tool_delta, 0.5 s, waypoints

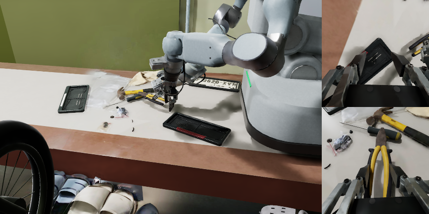R -30 698 1280, -58 75 33, 52 3 85, 43. L 30 626 1080, -8 98 20, -29 -21 93, 54. Camera 754, 0 51 86, 100 0 0

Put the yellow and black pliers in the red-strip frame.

R463491441530501450457 L490553517500500500501
